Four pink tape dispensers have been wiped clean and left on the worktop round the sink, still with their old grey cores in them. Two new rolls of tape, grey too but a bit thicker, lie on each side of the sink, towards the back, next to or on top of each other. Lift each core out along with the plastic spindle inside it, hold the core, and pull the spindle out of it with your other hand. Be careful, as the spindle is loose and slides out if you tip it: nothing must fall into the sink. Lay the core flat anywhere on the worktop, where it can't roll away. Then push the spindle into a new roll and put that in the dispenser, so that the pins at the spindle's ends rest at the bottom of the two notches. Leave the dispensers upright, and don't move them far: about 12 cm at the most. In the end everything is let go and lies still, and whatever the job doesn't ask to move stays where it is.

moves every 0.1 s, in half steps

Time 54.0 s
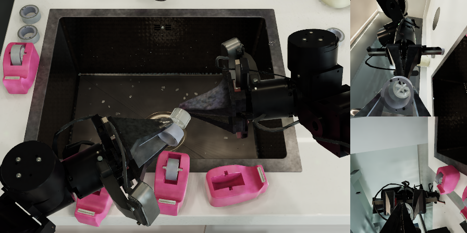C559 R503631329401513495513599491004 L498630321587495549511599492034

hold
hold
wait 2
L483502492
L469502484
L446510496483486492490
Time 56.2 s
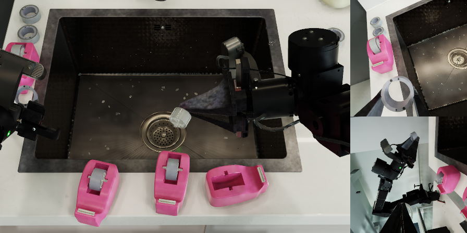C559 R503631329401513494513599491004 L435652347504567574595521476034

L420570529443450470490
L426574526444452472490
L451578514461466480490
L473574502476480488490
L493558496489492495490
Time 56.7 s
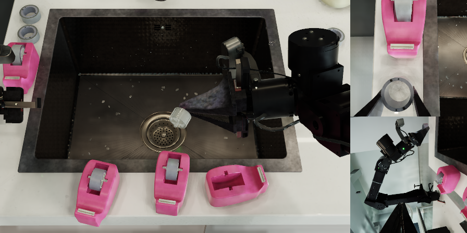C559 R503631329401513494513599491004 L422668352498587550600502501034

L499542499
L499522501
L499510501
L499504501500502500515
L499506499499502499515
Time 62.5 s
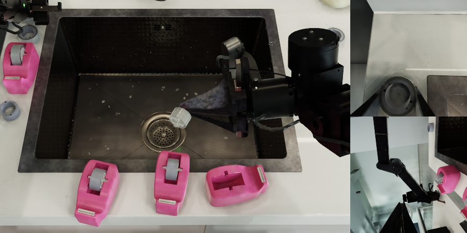C559 R503631329401513494513599491004 L421672415499580560600500502042

L498486496500500500490
L500472494503500500490
L501440490507500501490
L501406490513502501490
L516380469527512506490
L534374441538522512490
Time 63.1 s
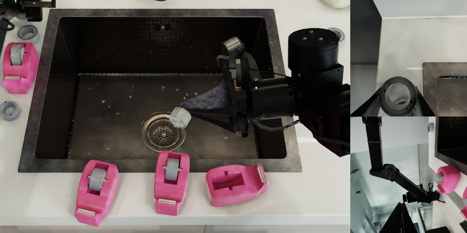C559 R503631329401513494513599491003 L421661407499578563600502498042

L548376427548532516490
L561380425556540520490
L562388418554542521490
L560392417553540523490
L562392412554540521490
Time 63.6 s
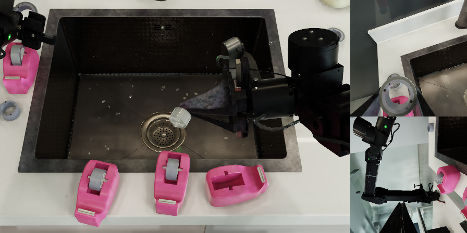C559 R503631329401513494513599491003 L434640383511554583594522473042

L564394409554542521490
L567402407554544524490
L573410404556546526490
L580424399559548526490
L584432395560550527490
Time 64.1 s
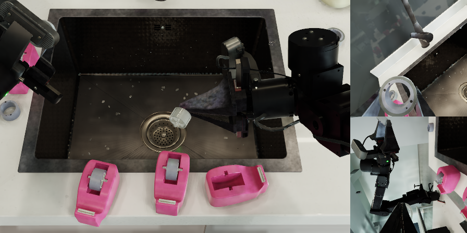C559 R503631329401513494513599491003 L450625359536526590574551456042

L588448396564552528490
L591460399564554528490
L593480403564554528490
L594492405564554528490
L594506407564552528490
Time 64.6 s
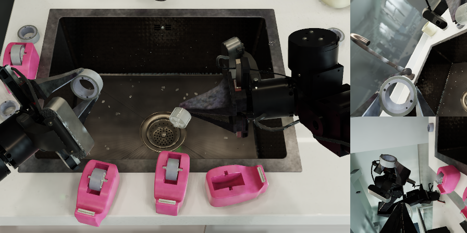C559 R503631329401513494513599491003 L471626335569502572539583460042

L596510409566552527490
L596514414564550525490
L597514419563548524490
L587500453548534516490
L579490484533520509490
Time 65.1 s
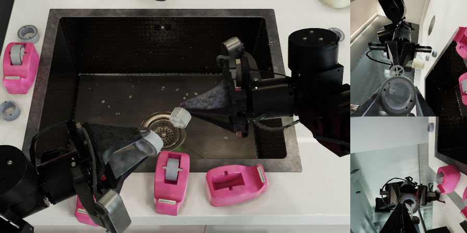C559 R503631329401513494513599491003 L493633318591496542511598486041

L557480507518508501490
L538480512511502497490
L519480509507500496490
L509480505506500494490
L503482503504500496490
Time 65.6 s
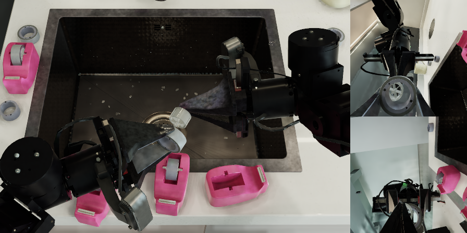C559 R503631329401513494513599491003 L499633319592495539509599490041

L503484503
L503484503
L503484503
L501488501
L500492500
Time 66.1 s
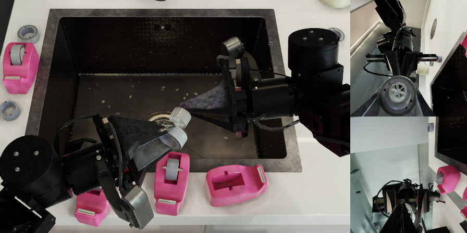C559 R503631329401513494513599491004 L499631319592494539510599491041

L500494500
hold
hold
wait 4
R501500496501504499498
R503502491503506497498
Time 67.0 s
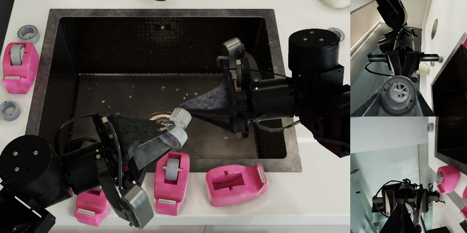C559 R503631328401513495513599491004 L499630319592493539511599492041

R500502492503504497498
R496502493
R494502492
R494502492
R494500492
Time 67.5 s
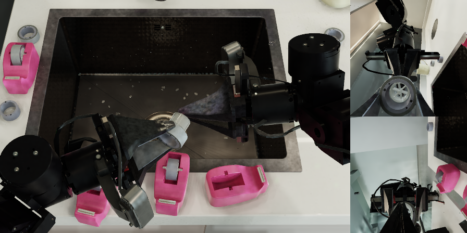C559 R502631326401514495514599492004 L499630319592493539511599492041

R496500493
R494500489
R491500486
R488500483
R490500485
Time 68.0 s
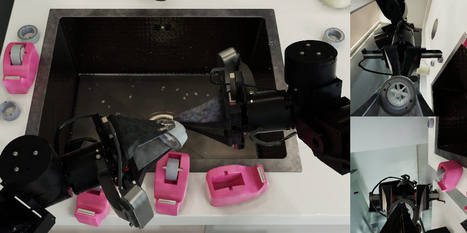C559 R501631323401514495514599492004 L499630319592493539511599492041

R493500490
hold
hold
hold
hold
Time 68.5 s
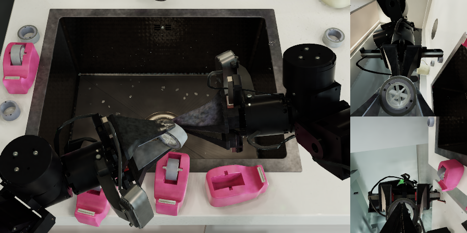C559 R500631322401514496514599492004 L499630319592493539511599492041

hold
hold
hold
hold
R500500500500500500514
R500500500500500500514
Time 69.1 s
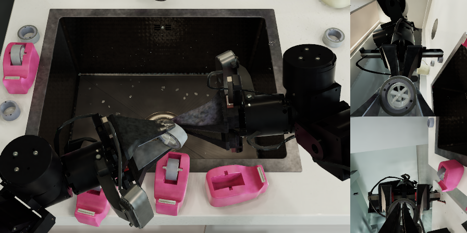C559 R500631322401514496514599492010 L499630319592493539511599492041

R500500500500500500510
hold
hold
hold
R517498502
R533498504
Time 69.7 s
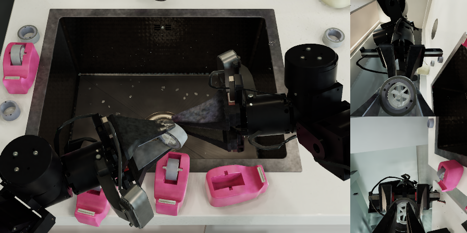C559 R502631323401514497514599492016 L499630319592493539511599492041

R537496496524500492520
R532494487546498483520
R519494483570496473511
R510500484581498467500
R502504483587498464500
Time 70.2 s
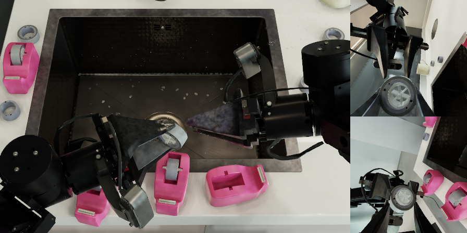C559 R507629320405530506530589534035 L499630319592493539511599492041

R501500484588498465500
R501498487588500465500
R501500487588500465500
R500504489587500464500
R500502492587502464500
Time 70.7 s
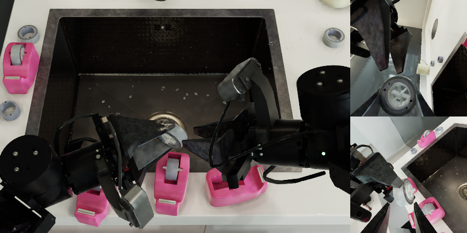C559 R506628315414542530546536581035 L499630319592493539511599492041

R487502505576502470500
R476506513563502475500
R474512519536502485500
R476512519515502493500
R486506514
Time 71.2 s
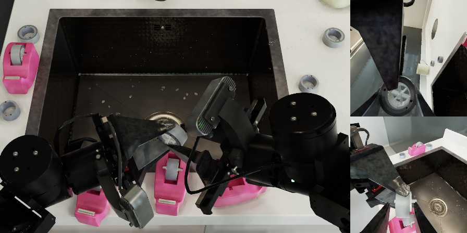C559 R501630317421542544549501587035 L499630319592493539511599492041

R493500507
R499496504
R499496504
R499496504503500500473
R499496504503500500473
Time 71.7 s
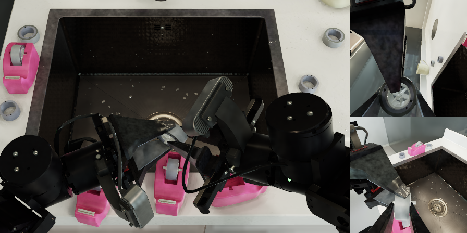C559 R501630317421541545549500587021 L499630319592493539511599492041

R500498503501500501485
R499498501500500500491
R499498501500500500491
R500500500500500500491
hold
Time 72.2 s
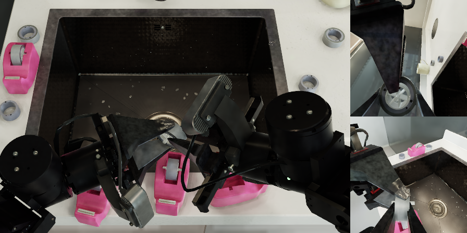C559 R501630318420541545549500587018 L499630320592493540511599492041

hold
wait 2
L500502500500500500516
L500502500500500500516
L500500500500500500511
hold
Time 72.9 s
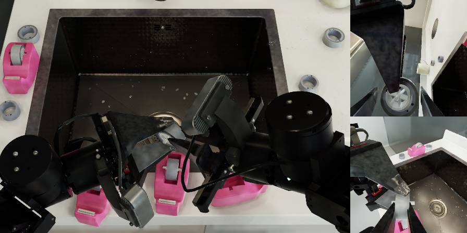C559 R501630318420541545549500587018 L499630320592493540511599492056

hold
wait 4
R515494493 L484502493
R529488484 L469504487
R542504482493482485490 L457508484484488496500
R546528486484462471490 L454512487469476492500
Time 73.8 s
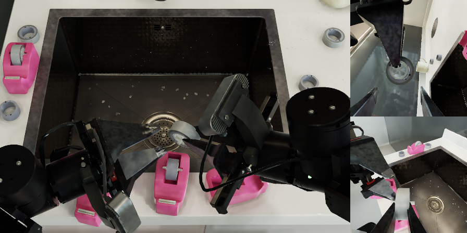C559 R507629317421545541545499589018 L494630316590493543513598488056

R549550486481446457490 L456520497450460488500
R549560483480434448490 L460526504439452486500
R551566482486430445490 L462532508433448486500
R553568479490428444490 L462536508430446486500
R550566479496434449490 L462536508430446486479
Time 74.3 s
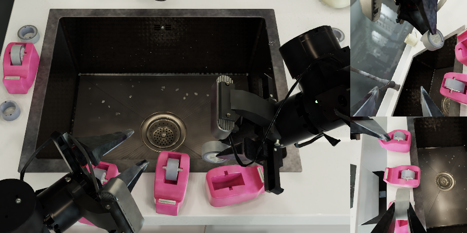C559 R518642317437578500500500600018 L486634316569511571534582454052

R549564483502442455490 L461532507432446485479
R532556487502464472490 L459532502433446486487
R518550490498482487490 L459532500433446486500
R505528491496492496490 L458532498433444486500
R501512496 L459534497433444486500
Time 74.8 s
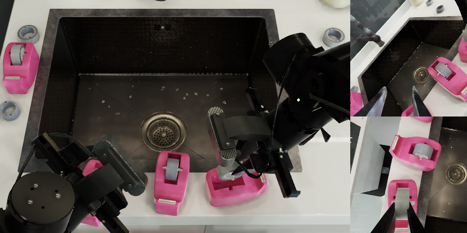C559 R524652316452587489479501598018 L479639316541544580564548441035

R500502494 L459536494433446486500
R500500494 L457534492435446485500
R500500494 L459536491435446485500
R500500494 L460536490435446485500
R501500493 L466538487439452486500
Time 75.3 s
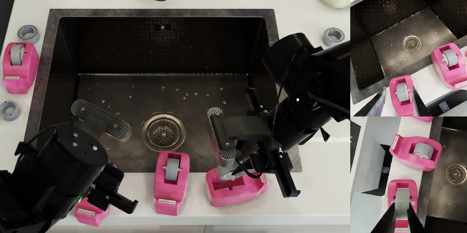C559 R524652316452587489479501598018 L471645316519577561590511458035

R500500494 L469536487445458489500
L479540488464474494500
L487544490483488498500
L493530493494496500500
L497512500
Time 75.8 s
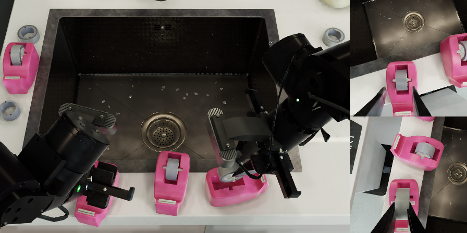C559 R524652315453587488479502598018 L468653314515587547596500471035

hold
L496502502
L494502500
L496502499
L496502499
L496502499
L496502499
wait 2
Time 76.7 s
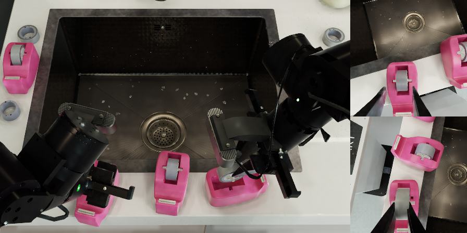C559 R524652315452587488478502598018 L468653314514587547596500472035

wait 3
R500504500
R499508499
R499516499
R499520501
R500522503
R500522503
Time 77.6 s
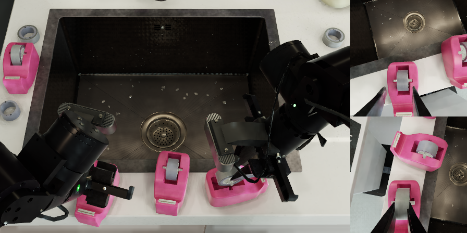C559 R524656315452587487478503598018 L467653314514587547596500472035

R500522503
R500522503
R500522503
R500522503
R500516503
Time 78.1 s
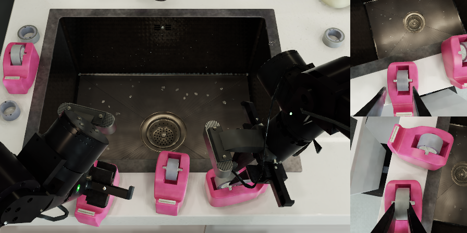C559 R523660315452587487478503598018 L467653314514587547596500472035

R500508503
hold
hold
hold
R501502501501500501515 L503510503500494500500
R501502501501500501515 L506520506500486500500
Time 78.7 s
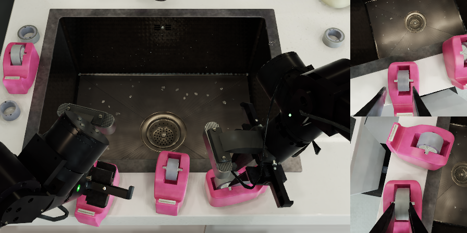C559 R523661315452587487478502598025 L467654314512587547596501474035

R500500500500500500511 L507530507500486500500
L507534507501490499500
R503484500 L506528506501494499500
R503470500 L504522504
R494456500516498507500 L506512503
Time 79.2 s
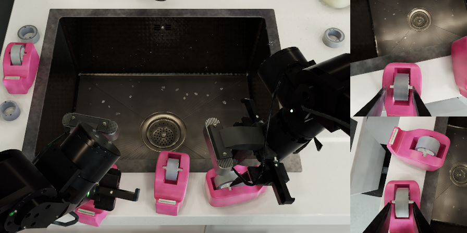C559 R523658315451587489478501598031 L467661314509588547598501479035

R489450497530496515500 L506504503
R479452499547494523500 L506500503
R473458502559494528500
R468458508566494532519
R468456513570494534519
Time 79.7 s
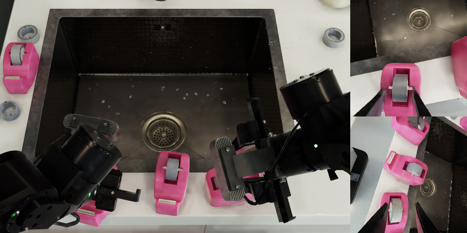C559 R518648314434573518477458588044 L468661315509587548598501479035

R469456515570494534511
R469454515570496534500
R469452515572496535500
R469448515573496537500
R471444513573496537500
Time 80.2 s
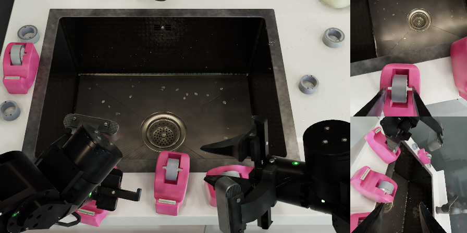C559 R511641314417537541489416553050 L468661315509587548598501479035

R472440512573498537500
R476442510566498532500
R482444510559500531500
R487454507546500524500
R493460504534502519500
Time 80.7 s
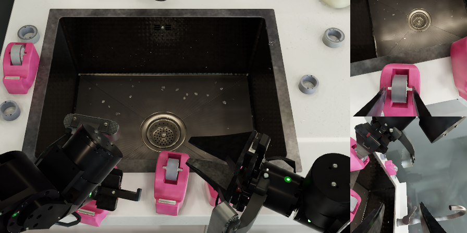C559 R506634315411501545507401515050 L468661315509587548598501479035

R497472503520502511500
R500482503510502507500
R502490504504502504500
R502492504
R502494504
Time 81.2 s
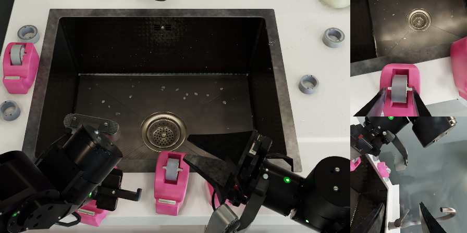C559 R505631314411495544510401509050 L468661315509587548598501479035

R502494504
R503496506
R502498504
hold
hold
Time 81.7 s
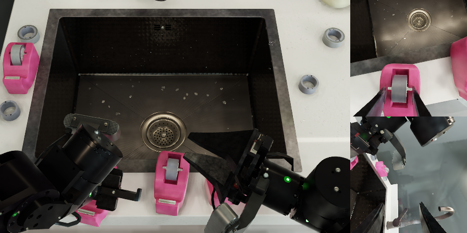C559 R506631315411494545511401508050 L468661315509587548598501479035

hold
hold
L500500500500500500473
L500500500500500500473
L499500499500500500484
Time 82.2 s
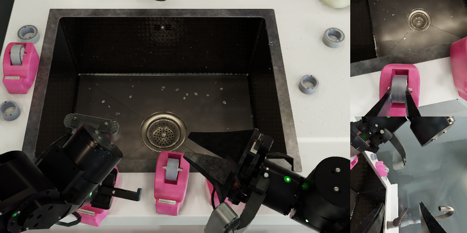C559 R506631315411494545511401508050 L468661315509587548598501479018

L499500499500500500491
L499500499499500499491
L499500499499500499491
hold
hold
L500490500
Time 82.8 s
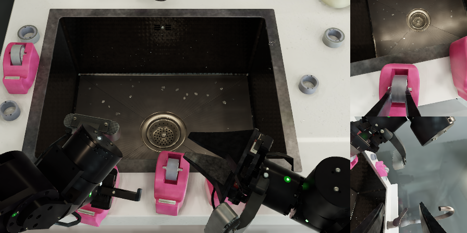C559 R506631315411494545511401508050 L468661315510587548598500479018

L500478500
L504454501503504500490
L509436503507508498490
L531430505521528495490
L550434506534546491490
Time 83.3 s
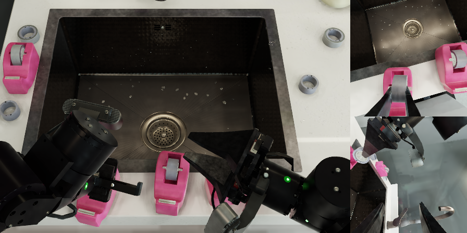C559 R506631315411494545511401508050 L472649315518583553595499469018

L567434511543558483490
L574432512546562478490
L578430514543564472490
L579428512542564468490
L571434510536558468490
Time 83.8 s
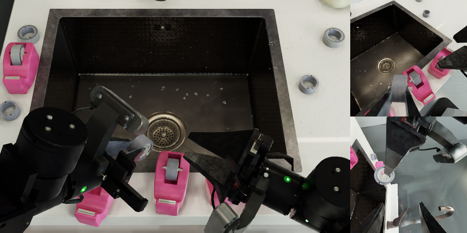C559 R506631315411494545511401508050 L488636317559558556571497429018

L564438506530552468490
L548450505523538475490
L537464502518528484490
L520478502511516491490
L510488501507508496490
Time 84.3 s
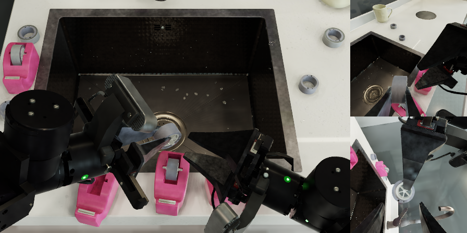C559 R506631315411494545511401508050 L496629318578542547552498415018

L506490503506502497490
L503492503
L503492503
L503494503
L503494503
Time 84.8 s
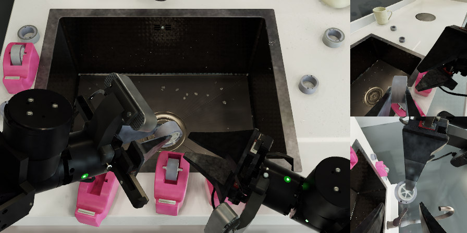C559 R506631315411494545511401508050 L496628318578541547552499414018

L500496503
hold
hold
R492496503
R482492507
R471488516
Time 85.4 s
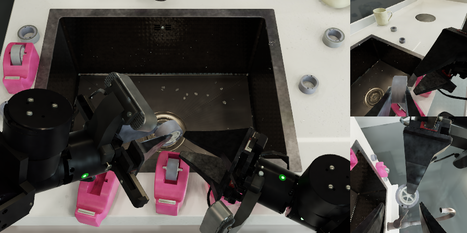C559 R503631316411495545510401509050 L496627318578540547552499414018

R465488519
R469490518
R476490513
R487492507
R496494504
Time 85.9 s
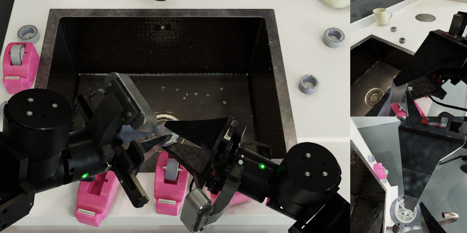C559 R498630319411495545510401510050 L496627318578540547552500414018

R499494501503502500475
R500494500503502500475
R500496500503500500485
R500500500501500499491
R500498500501500499491
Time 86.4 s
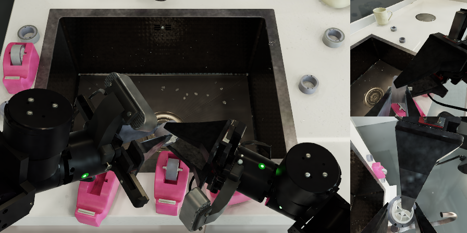C559 R498629319412494546511401508035 L496628318578541547552499414018

R500500500500500500491
hold
hold
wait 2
L500500500500502500514
L501500499500502500513
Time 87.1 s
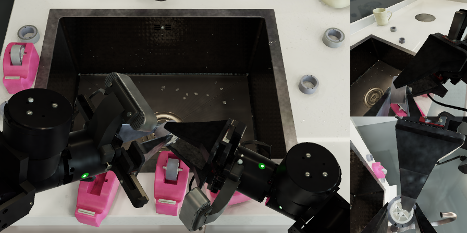C559 R498629319412494546510401508035 L496627318579540547551500414024

L501500499500500500510
hold
L497504503
hold
hold
L487496493
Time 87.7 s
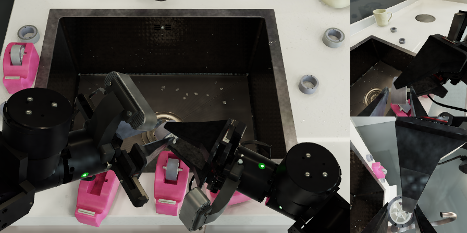C559 R498629319412494546511401508035 L496627318579540547551500414029

L476490485
L471494487471502489500
L476504491444504480500
L486512497423504471500
L496512499416504467500
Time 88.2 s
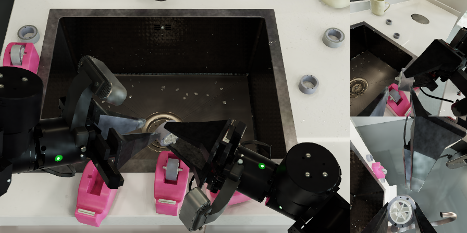C559 R498629319412494546511401508035 L491626318584542535550466420029

L500512503412504465500
L503510503411504462500
L503508503411504462500
L502504504411504462500
L500500506413504461489
